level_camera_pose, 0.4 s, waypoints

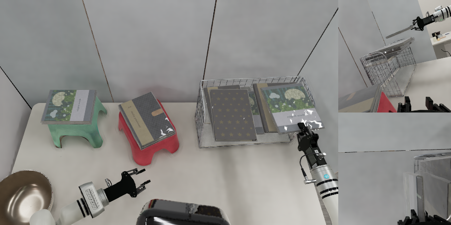R 414 744 427, -15 1 99, 0 100 -1, 12. L -84 894 320, 84 16 52, 43 39 -81, 35. Camera 1048, 0 84 54, 100 0 0
R604686357485501599500600499012 L479724330584516552543539419035

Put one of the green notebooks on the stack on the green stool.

R604686357485500599500600500000 L476714334580513558538565434034
